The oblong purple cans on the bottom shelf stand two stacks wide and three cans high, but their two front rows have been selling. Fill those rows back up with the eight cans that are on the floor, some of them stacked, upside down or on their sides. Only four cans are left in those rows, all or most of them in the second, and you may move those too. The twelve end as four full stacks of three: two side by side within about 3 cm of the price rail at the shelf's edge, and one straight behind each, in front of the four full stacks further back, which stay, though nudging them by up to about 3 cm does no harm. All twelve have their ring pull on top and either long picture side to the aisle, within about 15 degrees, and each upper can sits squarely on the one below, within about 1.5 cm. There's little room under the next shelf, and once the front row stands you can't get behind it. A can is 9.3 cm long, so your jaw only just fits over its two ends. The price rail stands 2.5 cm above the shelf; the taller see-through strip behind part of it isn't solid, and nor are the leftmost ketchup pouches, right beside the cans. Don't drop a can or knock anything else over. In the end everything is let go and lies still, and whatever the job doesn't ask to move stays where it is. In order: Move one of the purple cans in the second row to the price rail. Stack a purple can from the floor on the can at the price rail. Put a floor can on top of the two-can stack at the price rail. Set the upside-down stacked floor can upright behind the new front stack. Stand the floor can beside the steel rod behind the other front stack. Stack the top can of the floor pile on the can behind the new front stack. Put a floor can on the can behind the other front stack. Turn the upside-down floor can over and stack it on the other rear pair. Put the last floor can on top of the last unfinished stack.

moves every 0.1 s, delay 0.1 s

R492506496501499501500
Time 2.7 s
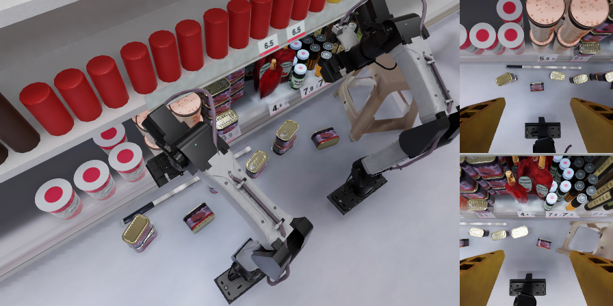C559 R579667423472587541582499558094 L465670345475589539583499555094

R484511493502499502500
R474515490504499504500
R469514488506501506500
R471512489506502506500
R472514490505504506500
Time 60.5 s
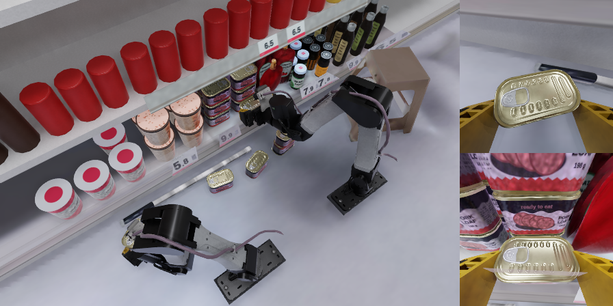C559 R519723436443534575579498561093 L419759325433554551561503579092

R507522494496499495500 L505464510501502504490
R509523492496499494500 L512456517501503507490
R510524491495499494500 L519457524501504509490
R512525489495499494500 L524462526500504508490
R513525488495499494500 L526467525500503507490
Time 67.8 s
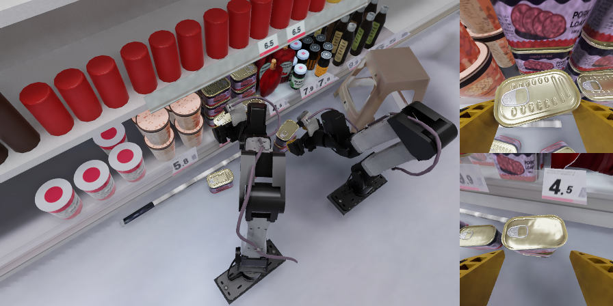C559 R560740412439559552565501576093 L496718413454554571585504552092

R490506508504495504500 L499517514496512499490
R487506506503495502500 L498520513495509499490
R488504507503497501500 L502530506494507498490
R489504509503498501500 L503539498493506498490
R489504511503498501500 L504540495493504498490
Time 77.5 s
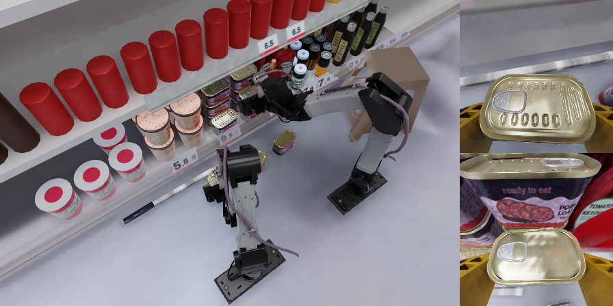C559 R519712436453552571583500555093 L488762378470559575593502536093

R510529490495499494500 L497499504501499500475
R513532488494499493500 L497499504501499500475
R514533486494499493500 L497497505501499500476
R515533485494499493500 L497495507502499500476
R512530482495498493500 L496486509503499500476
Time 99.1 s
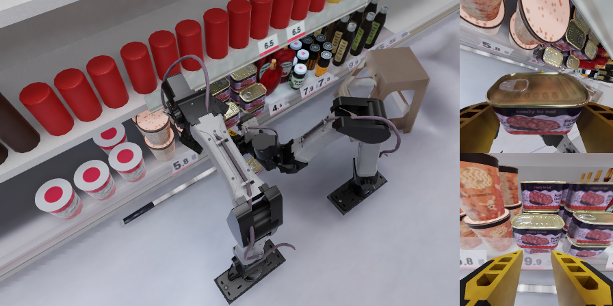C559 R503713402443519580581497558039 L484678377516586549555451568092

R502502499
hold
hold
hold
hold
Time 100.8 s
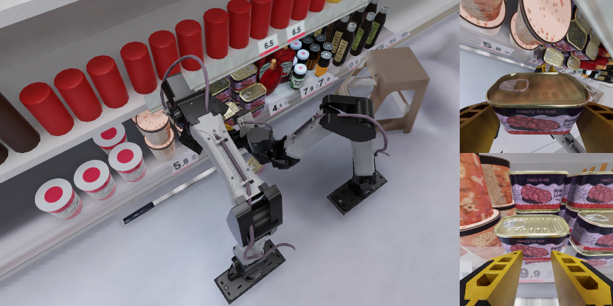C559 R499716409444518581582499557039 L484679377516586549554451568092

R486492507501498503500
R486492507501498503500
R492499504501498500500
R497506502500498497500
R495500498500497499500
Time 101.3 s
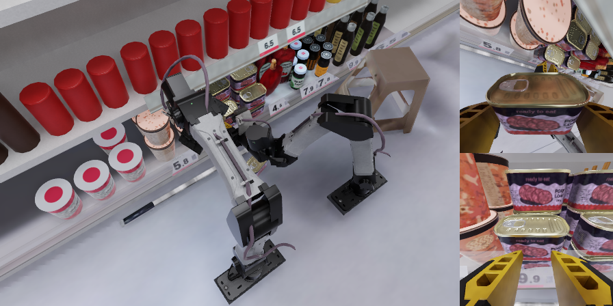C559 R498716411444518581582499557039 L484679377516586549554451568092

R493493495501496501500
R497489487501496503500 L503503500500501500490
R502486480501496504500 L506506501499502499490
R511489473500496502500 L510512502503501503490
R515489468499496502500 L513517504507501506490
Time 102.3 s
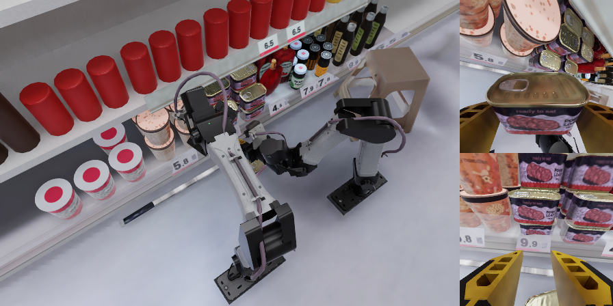C559 R510722398440528575577495564048 L487685382504578563561448560092

R523513474490492499536 L513515498508498512490
R523515475490492499517 L512515498508497513490
R523517476490492499508 L511514498508497514490
R523518477490492499500 L510514498509496514490
R521523478490493498500 L508513499508496514490
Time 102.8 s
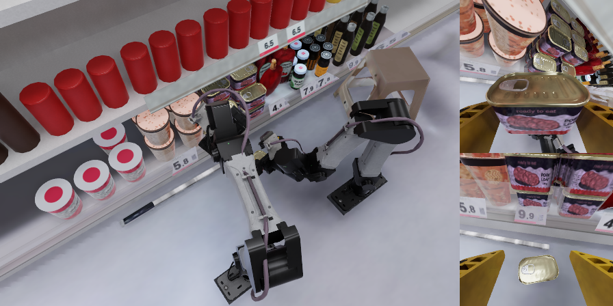C559 R524731390438541567571495570093 L493689385493567574569450552092

R519526480490493497500 L508513499507496515490
R518529481490493496500 L507513499507495515490
R511522484492494498500 L504510496505496512490
R503526492492496498500 L504514498505495515490
R499533499492497497500 L506517503507495519490
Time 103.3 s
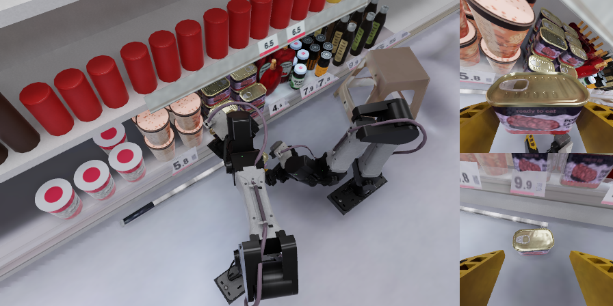C559 R533741384438552558567497574093 L497693387482557581575455548092

R499530501493497496500 L506516501504496518490
R497524503495497496500 L504520500502494520490
R491517505497497498500 L503519505504493524490
R491511503498497499500 L506520508504493528490
R489503500499497500500 L505523506501492530490
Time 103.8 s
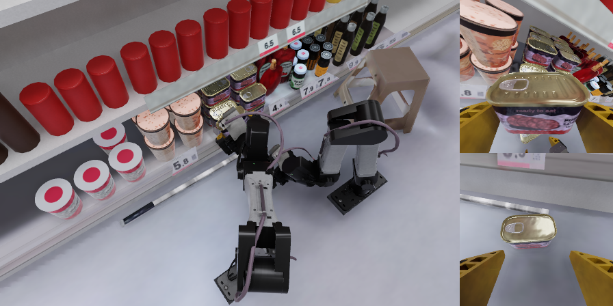C559 R535753386441560555567498574093 L502695393470538588583464543092

R486496498500497503500 L501521507500490531490
R486495499500498503500 L499518507499489532490
R487495499500498503500 L496511508498489529490
R487495499500498503500 L494507506497489526490
R491497499 L494501506498491522490
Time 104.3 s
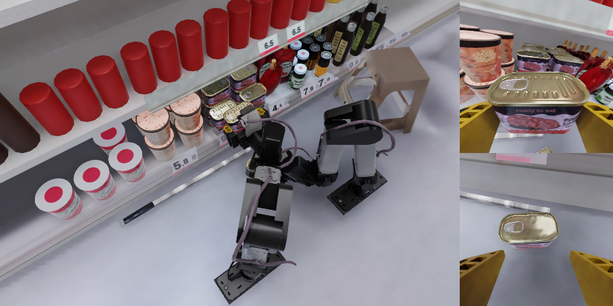C559 R534753386441560554566498575093 L505699402455517587587487548092

R495499499 L496495505499493517490
R497500500 L496492504499494512490
L495489503501496508490
L494489503502497506490
L493491503501497504490
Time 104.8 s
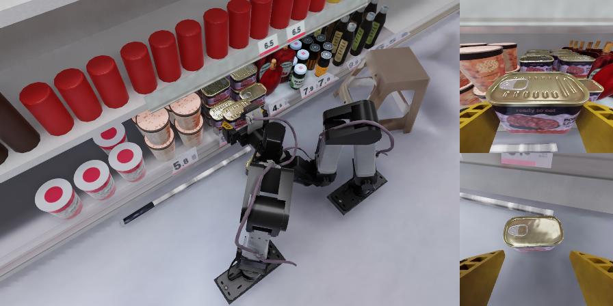C559 R532753386439559553565499576093 L503699405447510584585501553092

L493492503501497504490
L490492503502497503490
L492494501501497503490
L495495500501498502490
L499494500
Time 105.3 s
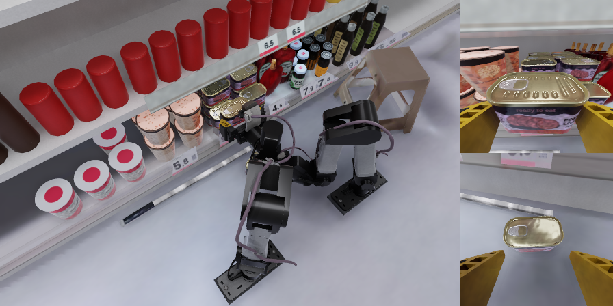C559 R532753386439559553565499576093 L501698406445508583584503555092

L499494500
L499494500
L499494500
L499495500
L499497499
L499498499
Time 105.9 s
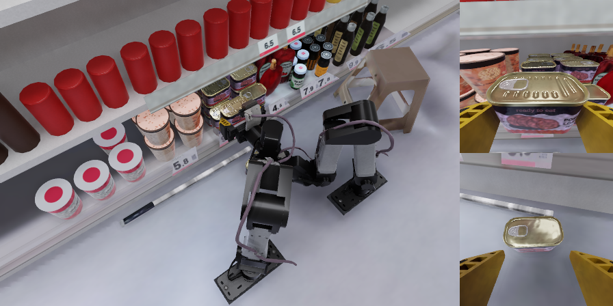C559 R532753386439559553565499576093 L501696406445507583584503555092

hold
hold
hold
hold
R501506501503499502500 L497500507
R502513502506497504500 L493501514
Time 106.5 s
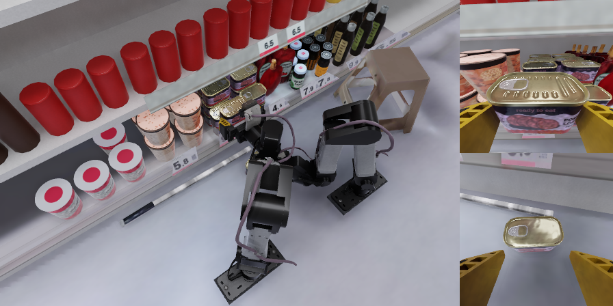C559 R531752386438558553565500576093 L501696406444506583583503556092

R503520502507497501500 L488503523500499501490
R505522503507497498500 L486505528
R502517504505498497500 L488507527
R500515505503499497500 L491508523499503500490
R498512504501499497500 L494508518499504500490
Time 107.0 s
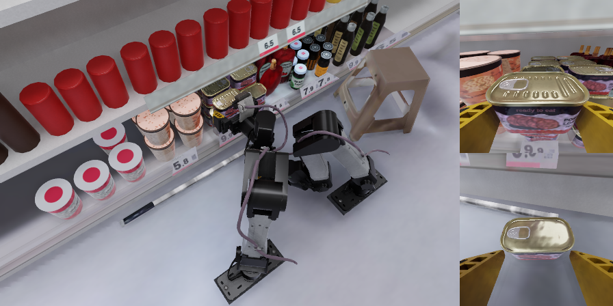C559 R529758388432549555562500578093 L495697415440505580580503559092

R497512503 L496508516499504500490
R496511503 L497507513499504500490
R495511504 L498507511499503500490
R491503505500499500500 L500505508500503500490
R488495507501499501500 L501503505
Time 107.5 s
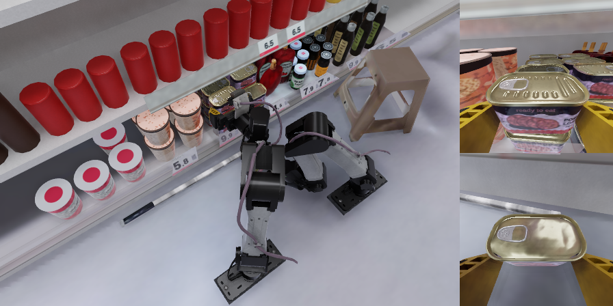C559 R526762390433549555563499578093 L492699419441506580581504559092

R489494506 L502503504
R491495505 L502503503
R494496503 L502504503
R497497501 L501504503
R498497500 L501506501499502500514
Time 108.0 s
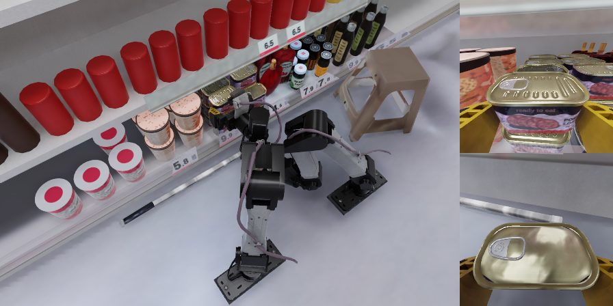C559 R523762393433549555563498578093 L492700420441506581581504558092

R498498499 L501507500
R499498499500499499476 L501507500
R499499499500499499476 L501510500496502500500
R500498499499499499477 L501519497493502500500
R501497499499499499477 L501525496492502500500
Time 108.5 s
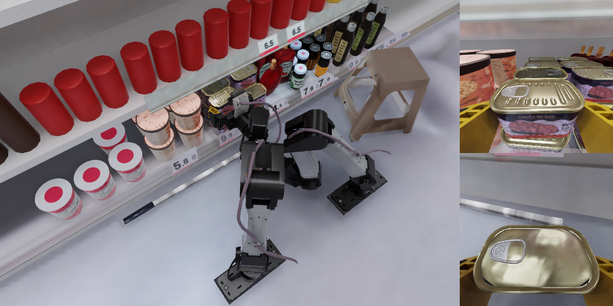C559 R523762393432549555563499578092 L492698420442504581581502558093

R500486499500499500477 L502529493491502500500
R499475499 L502533491490502500500
R508463503501499502490 L507525489492503500500
R513452507503499505490 L512516487495504500500
R521452511504500504490 L512514487495503500500
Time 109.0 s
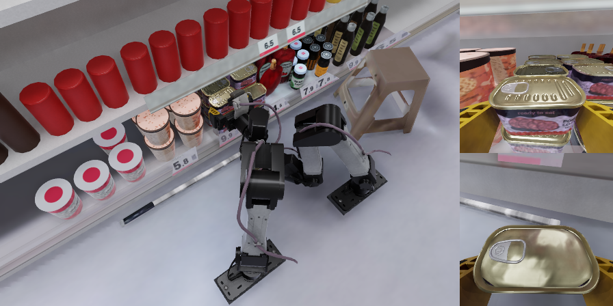C559 R525757393433551554562498579092 L492700420442505581581503558093

R526459511504500502490 L510513487496502500500
R526464510504499502490 L510511488496502500500
R525464509504499502490 L511511487496502500500
R525463509503499502490 L511511485496502500500
R516470505503499503490 L509511486496502500500
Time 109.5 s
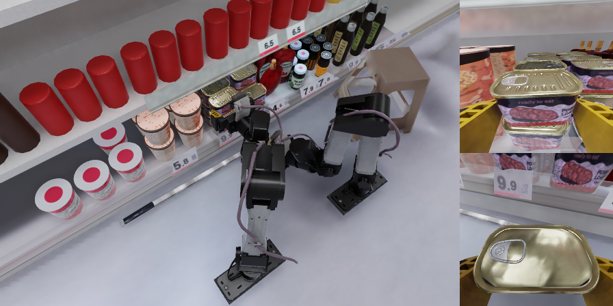C559 R536743398435550557563495577092 L493701418443505582582504557093

R513467506503500504490 L511510482496502500500
R517471506 L513509478497501500500
R514459511503501505490 L515509473496501500500
R504450513505501509490 L515510471494501499500
R499453512504501508490 L512511471493500499500
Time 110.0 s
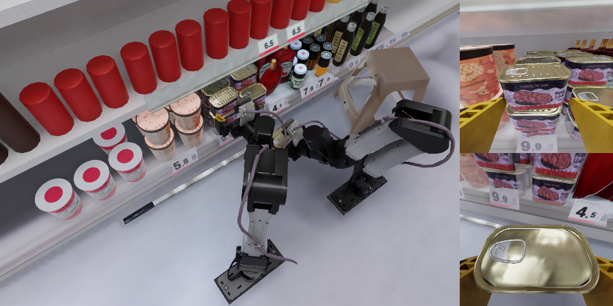C559 R544732402436550559565494576092 L497702414444506583583504556093

R496448514504501507490 L504507463491500497500
R496441517504502508490 L495505456490500495500
R496443516505502508490 L491500456492499494500
R491444518504503507490 L491498460494501493500
R487446520502504505490 L490503462492502493500
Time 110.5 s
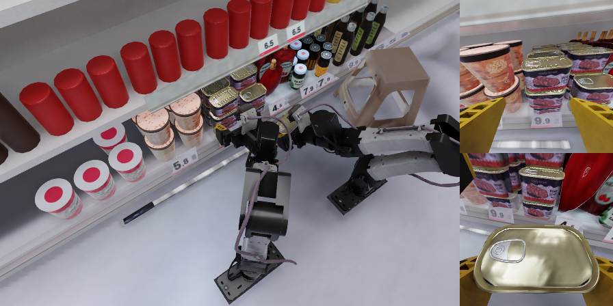C559 R546718407438549562568494573092 L497699401444516582583509555093

R485446522502505505490 L489506463491502493500
R471444525501507506490 L489494466494503492500
R460445526500508505490 L488485467495504491500
R460455526499510505490 L491488475497504492500
R467465522500510506490 L497492487500504493500
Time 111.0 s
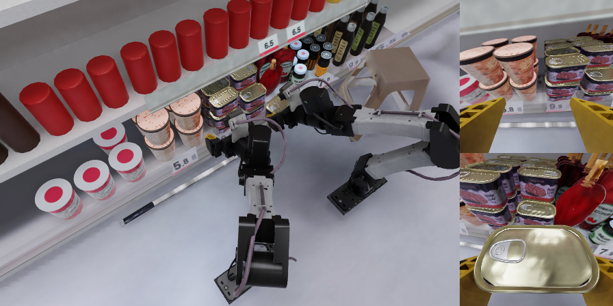C559 R537702416442551564572495569092 L490693387445528579583509554093

R476476518500510505490 L501499495499504495500
R482481515500509504490 L502504495498503495500
R484481512501508504490 L501503495499502496500
R488482511502507505490 L502501496500502496500
R492485511502506505490 L502503497499501497500
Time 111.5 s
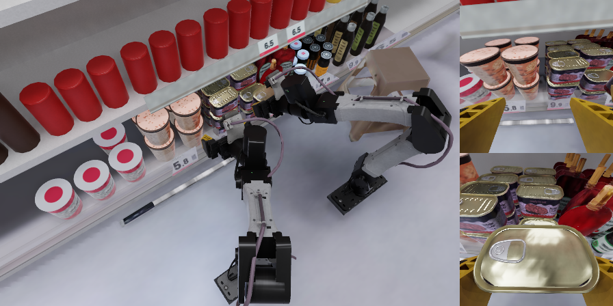C559 R528698422447552567577497563092 L489691385448530580585507552093

R495487511502505504490 L502505497499501497500
R494487512502505504490 L502505497
R494485513503504505490 L502506497
R494485514503505505490 L501505497
R496484513503504505490 L500504498
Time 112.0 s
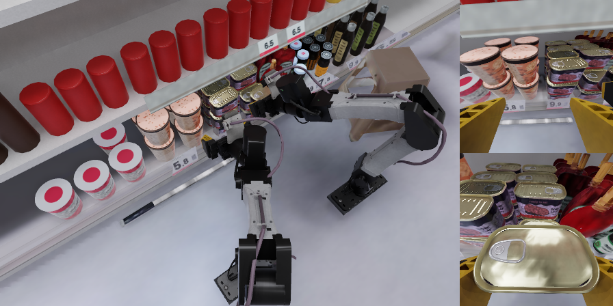C559 R526700424449554567579497562092 L489690385449530581585505552093

R496483510503504505490 L500505498
R496481508503503506490 L500504498
R495481507503503506490 L500504498
R496482507503503506490 L500504499
R495482507503503506490 L500504499
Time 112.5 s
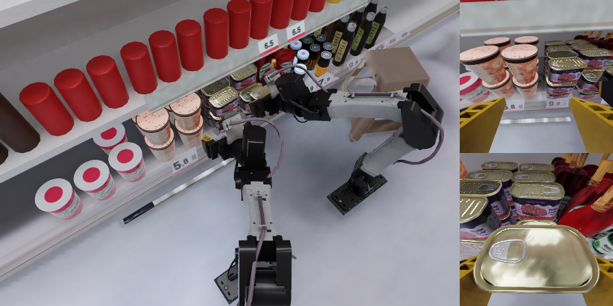C559 R526700425450554568579497561092 L490690385450531581586504551093

R497485505503503504490 L500504499
R499491504502502502490 L500505499
R501497502 L500504499
L500504499
L500503500
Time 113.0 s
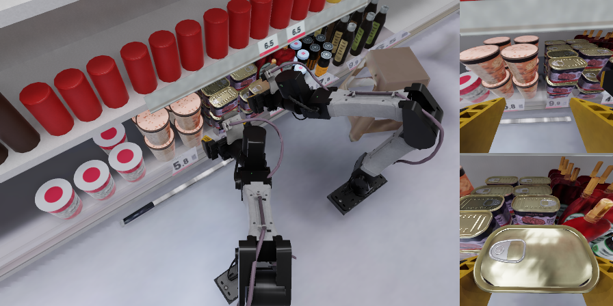C559 R525696427449550571581498559092 L490691385450531581586504551093

L500502500
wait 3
R495502505
R491504510499500500490
R487506515
R485506517
